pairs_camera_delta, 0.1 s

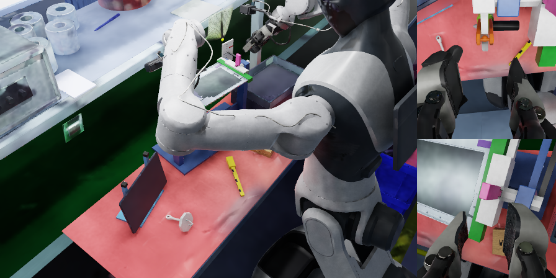R 142 -330 1423, -66 48 57, 47 -34 82, 34. L -95 -120 1250, -12 62 78, 72 -48 50, 39. Camera 1140, 0 -72 -69

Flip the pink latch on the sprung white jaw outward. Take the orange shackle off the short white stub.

R: position x=-3 y=+2 z=+2 grip=-1 | L: position x=-1 y=+3 z=+4 rotation rx=+0.0 ry=-0.2 rz=+0.1 grip=-1
